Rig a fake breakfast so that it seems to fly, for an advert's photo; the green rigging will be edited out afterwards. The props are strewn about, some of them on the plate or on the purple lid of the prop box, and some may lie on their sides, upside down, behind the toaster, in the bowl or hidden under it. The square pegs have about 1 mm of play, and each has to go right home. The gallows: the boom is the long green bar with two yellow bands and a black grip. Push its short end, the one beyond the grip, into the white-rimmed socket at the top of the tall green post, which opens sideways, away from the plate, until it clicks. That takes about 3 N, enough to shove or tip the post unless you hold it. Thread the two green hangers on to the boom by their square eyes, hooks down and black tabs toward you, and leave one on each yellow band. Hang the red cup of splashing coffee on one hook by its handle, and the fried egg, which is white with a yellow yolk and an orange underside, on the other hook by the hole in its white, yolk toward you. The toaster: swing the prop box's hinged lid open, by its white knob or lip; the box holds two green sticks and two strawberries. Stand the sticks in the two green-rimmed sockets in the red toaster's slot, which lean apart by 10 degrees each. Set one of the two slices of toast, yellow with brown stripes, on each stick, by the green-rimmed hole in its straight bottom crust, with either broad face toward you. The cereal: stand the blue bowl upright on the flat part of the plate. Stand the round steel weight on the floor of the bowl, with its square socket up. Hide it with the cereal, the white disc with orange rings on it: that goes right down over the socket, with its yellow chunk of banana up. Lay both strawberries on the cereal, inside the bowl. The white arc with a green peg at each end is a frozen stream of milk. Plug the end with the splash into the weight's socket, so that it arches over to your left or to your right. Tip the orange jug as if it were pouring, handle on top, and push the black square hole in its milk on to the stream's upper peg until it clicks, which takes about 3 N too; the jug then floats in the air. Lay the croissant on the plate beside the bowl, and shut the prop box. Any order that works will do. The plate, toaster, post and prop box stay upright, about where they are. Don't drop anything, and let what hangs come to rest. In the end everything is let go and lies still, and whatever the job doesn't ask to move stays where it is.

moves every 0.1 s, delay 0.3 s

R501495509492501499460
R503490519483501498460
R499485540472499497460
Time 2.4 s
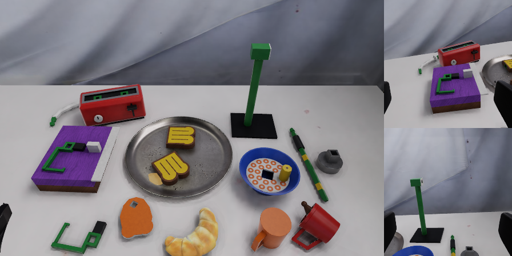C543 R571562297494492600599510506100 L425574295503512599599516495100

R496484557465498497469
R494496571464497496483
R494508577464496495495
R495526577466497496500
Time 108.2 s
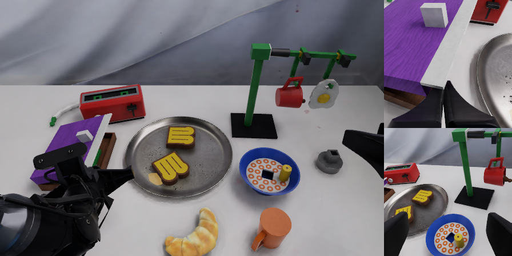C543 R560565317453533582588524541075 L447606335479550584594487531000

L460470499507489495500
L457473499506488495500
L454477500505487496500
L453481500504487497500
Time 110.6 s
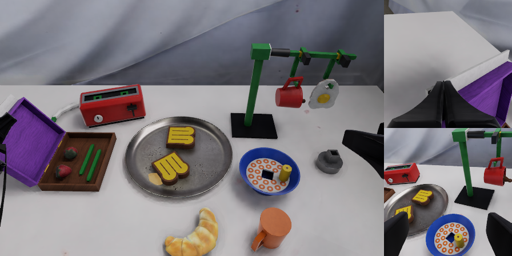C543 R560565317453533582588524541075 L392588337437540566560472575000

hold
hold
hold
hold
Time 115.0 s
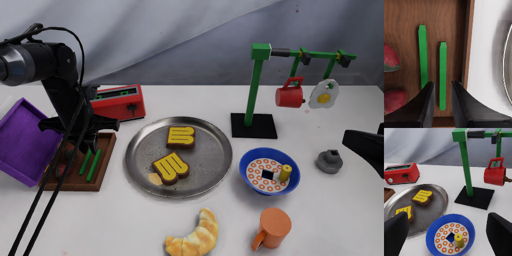C543 R560565317453533582588524541075 L439613351500600500600500498016

L501515502
L501514502
L502514502
L502514501
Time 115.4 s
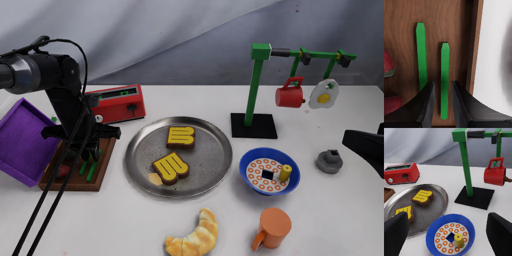C543 R560565317453533582588524541075 L439618351500600500600500498016

L502512501
L502509501
L502506501
L502505501
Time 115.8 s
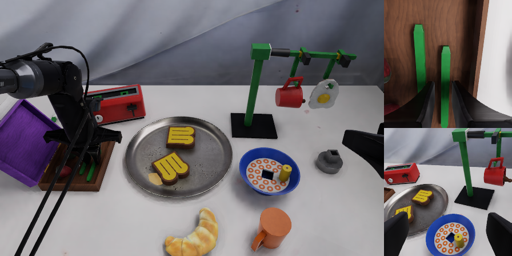C543 R560565317453533582588524541075 L439620351500600500600500498016

L502505501
L501504501
L500503501
hold
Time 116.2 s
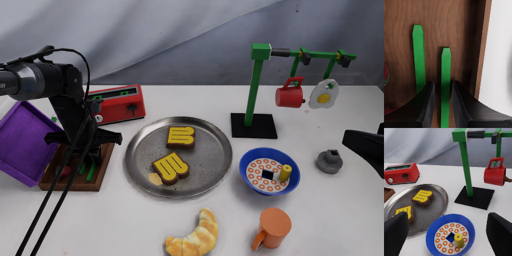C543 R560565317453533582588524541075 L439622351500600501600500498016

hold
hold
hold
L500500500499500500484
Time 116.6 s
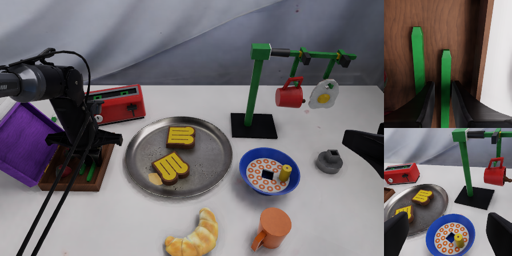C543 R560565317453533582588524541075 L439622352500600501600500498016

L500500500499500500484
L500499500499500500494
L501499500499500500494
L500485500500500500494
L500471501
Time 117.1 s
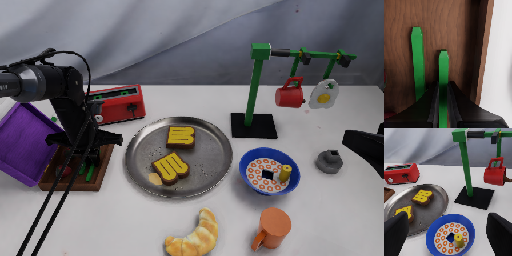C543 R560565317453533582588524541075 L439622352500600501600500498007

L501464501502500499494
L503461503504500498494
L507469506506501497494
L510477510507501496494
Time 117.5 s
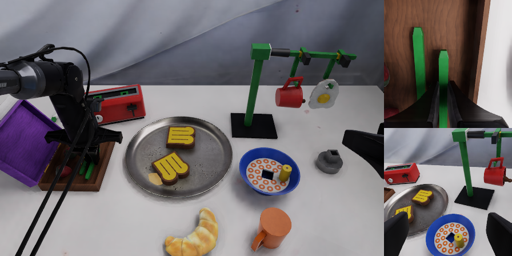C543 R560565317453533582588524541075 L439618352500600500600500498007

L523480528517502490494
L536478545528503484494
L541467563539501481494
L541458570544499481494
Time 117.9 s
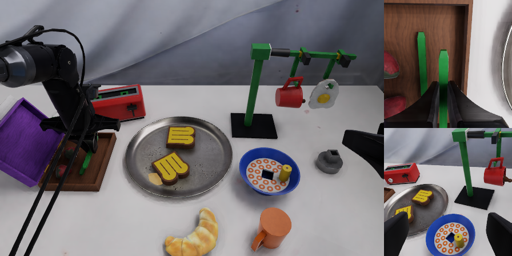C543 R560565317453533582588524541075 L440612354502600505600498496007

L529445569547495484494
L518435567548491486494
L498427559548485490494
L484423552548481493494
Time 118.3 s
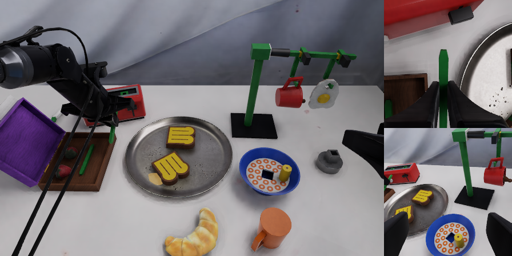C543 R560565317453533582588524541075 L451605373520588543598483491007

L472436538541478496494
L466451527535477498494
L464473515527478501494
L466489508522479501494
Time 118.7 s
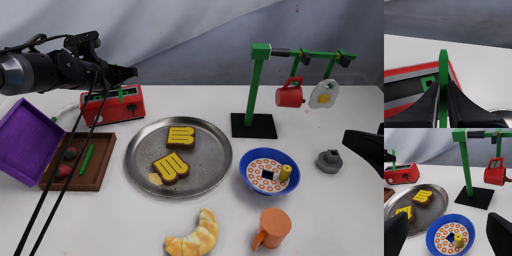C543 R560565317453533582588524541075 L451587393517554583597478495007

L467512500521480504494
L466527494522479505494
L472527488521483505494
L479520484521487506494
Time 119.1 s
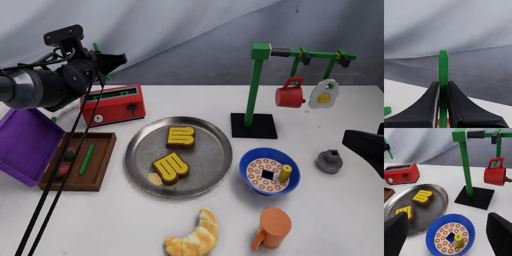C543 R560565317453533582588524541075 L440579399495526597597480510007

L489505488515493504494
L496494493510497502494
L500490497506499500494
L502491498504500499494
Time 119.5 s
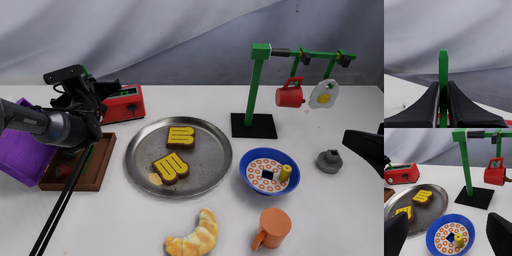C543 R560565317453533582588524541075 L430592395474504597595484526007

L502493499
L502493499
L501494499
L501495499
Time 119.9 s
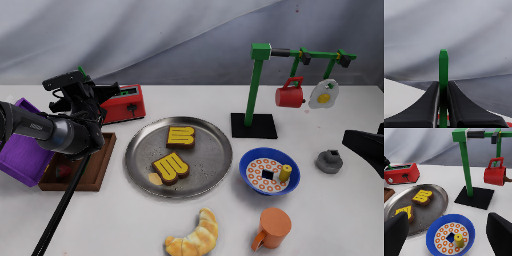C543 R560565317453533582588524541075 L430590394474501597595483526007

L500496499
L500497499
L500497500
L500497500
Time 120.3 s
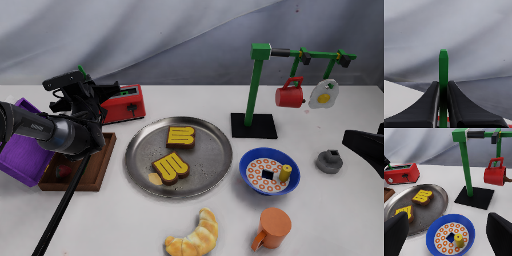C543 R560565317453533582588524541075 L430590394474500597595483526007

L500498500
hold
hold
hold
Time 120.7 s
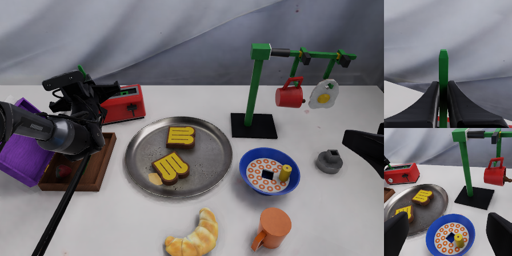C543 R560565317453533582588524541075 L430589394474499597595482526007

L500503501
L501505501501500501494
L501506501
L501507501
L501507501
L501507501
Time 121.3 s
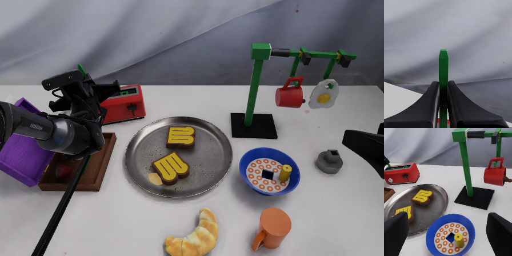C543 R560565317453533582588524541075 L431589394474498597595482525007

L500506502
L500506502
L500505501
L500502501
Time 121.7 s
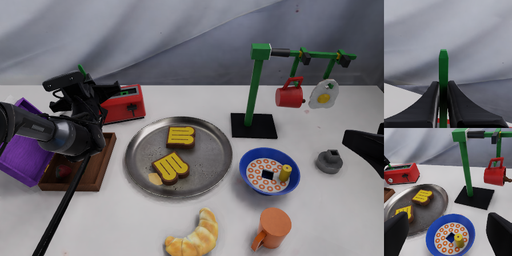C543 R560565317453533582588524541075 L431589394474498597595483525007

hold
hold
hold
hold
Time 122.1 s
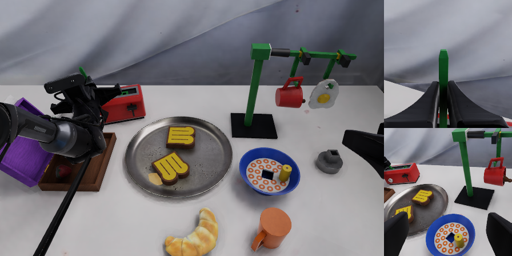C543 R560565317453533582588524541075 L431591394474498597595483525007

hold
L498501500
L497502499
L498502500
L500503500
L501504500
L501504500
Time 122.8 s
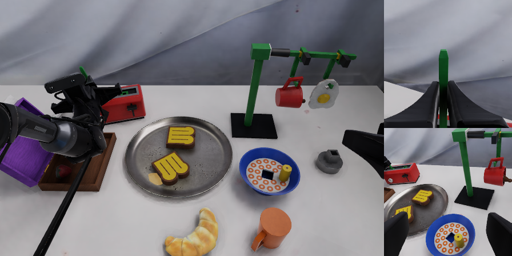C543 R560565317453533582588524541075 L431591394474498597595483525007

L500504500
L500503500
L501504500
L501506500
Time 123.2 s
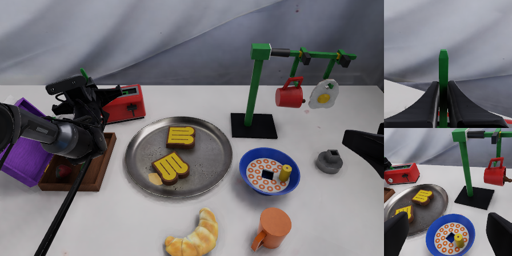C543 R560565317453533582588524541075 L431592395474498597595483525007

L501509500
L501511501
L501512501
L501514501
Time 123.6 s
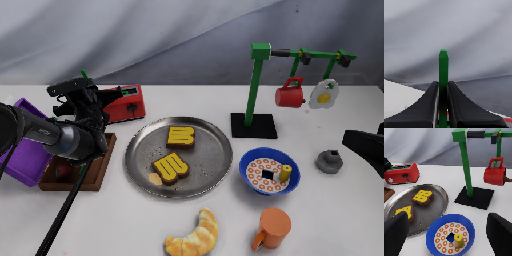C543 R560565317453533582588524541075 L431593394474497597595483525007

L502517501497500499494
L502517500497501499494
L502512500
L501506500
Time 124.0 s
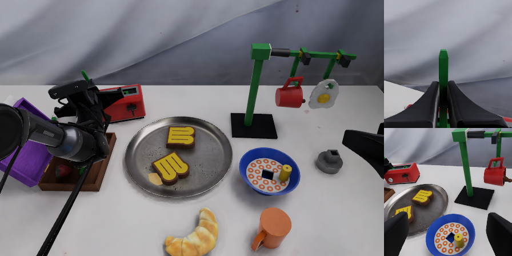C543 R560565317453533582588524541075 L431595395474496596595483525007

L501505500
L501504499
L501504499
L500504499
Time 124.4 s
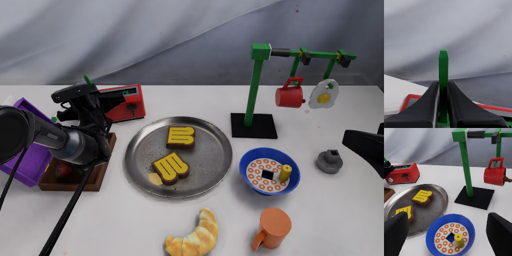C543 R560565317453533582588524541075 L432597395474497597595483525007

L500503499
L500503499
L500503500
L500503500
L500503500
L500503499
L500503499
L500503500
L500502500
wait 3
L500501499499500500524
L500501499499500500524
L503501488498500500517
L506498477498500499500
L508497474496501498500
L507493478496501497500
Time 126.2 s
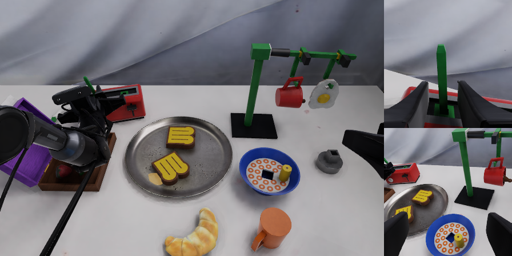C543 R560565317453533582588524541075 L432599394475500597595483525028

L503488488496501496500
L501488496495501496500
L507486501488506494500
L513484503480511493500
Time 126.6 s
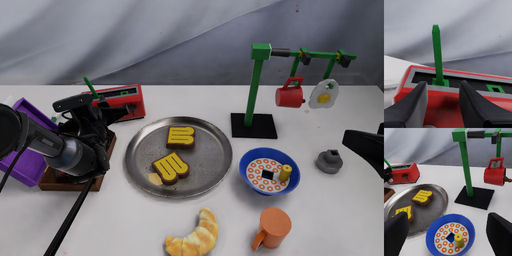C543 R560565317453533582588524541075 L436601386478508597596485523030

L517482497475515493500
L518480493475518495500
L518483485476518498500
L515488479477518499500
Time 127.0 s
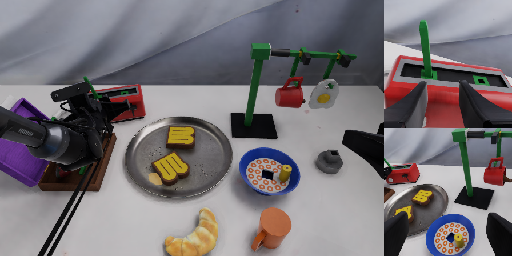C543 R560565317453533582588524541075 L440600385490532594597480517030

L507503463471518503500
L498516450466517506500
L481525441463511510500
L469528438463507514500
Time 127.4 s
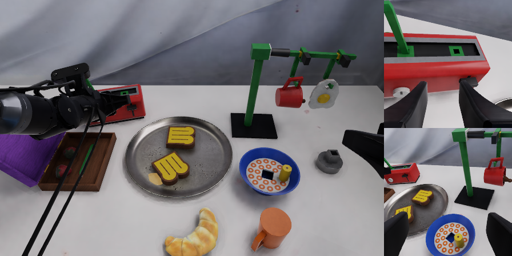C543 R560565317453533582588524541075 L446599378508557582598481503030

L463519448470502514500
L464509459477499513500
L477498479489498508500
L488492495497498504500
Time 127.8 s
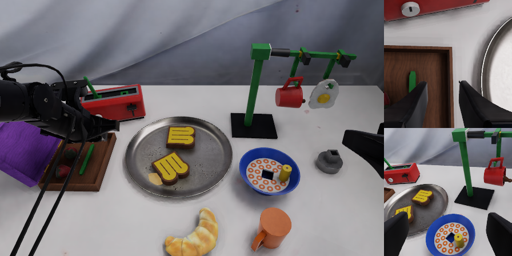C543 R560565317453533582588524541075 L441610357510587548600491495030

L495489505
L498489508504499500500
L499489508504500499500
L499489508504500499500
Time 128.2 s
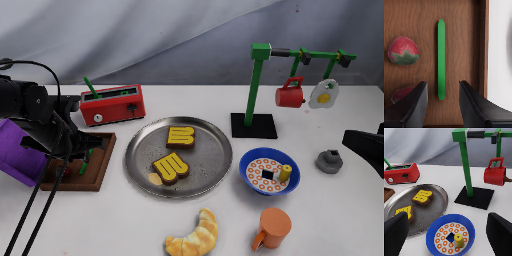C543 R560565317453533582588524541075 L434613347501595531600500497030

L499490507504500499500
L500494505
L500497503
L501499503
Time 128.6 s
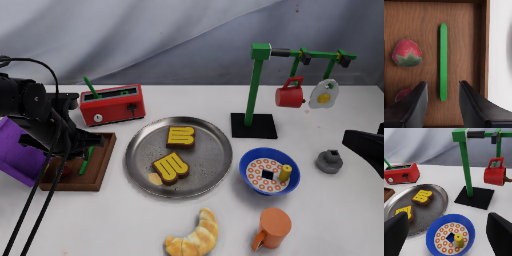C543 R560565317453533582588524541075 L433611349500594533600500497030

L501499503
L501499502
hold
hold
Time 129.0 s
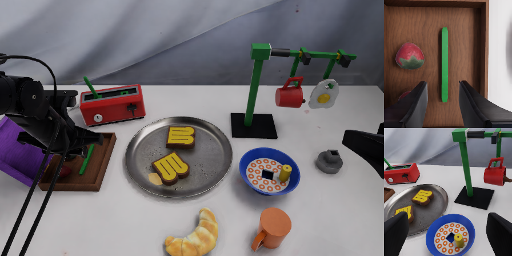C543 R560565317453533582588524541075 L433611349501594534600500497030

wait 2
L501509503500500500492
L502517505500500500492
L503521506
L503522504
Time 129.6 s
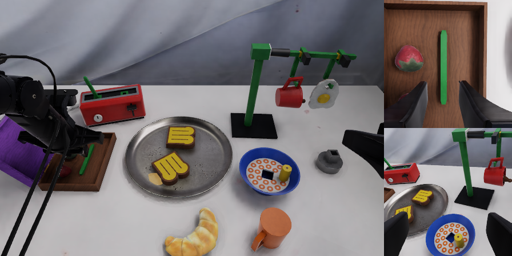C543 R560565317453533582588524541075 L433610350501594535600500497028

L502520502
L501517501
L501516500
L501515500
